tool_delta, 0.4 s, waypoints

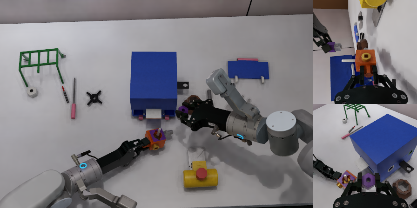R 67 908 439, -77 45 45, 57 18 80, 24. L -33 989 378, 81 23 54, -17 97 -17, 16. Camera 1039, 0 89 45, 100 0 0

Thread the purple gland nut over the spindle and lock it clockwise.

R513452517540499485476 L501499500501501499484
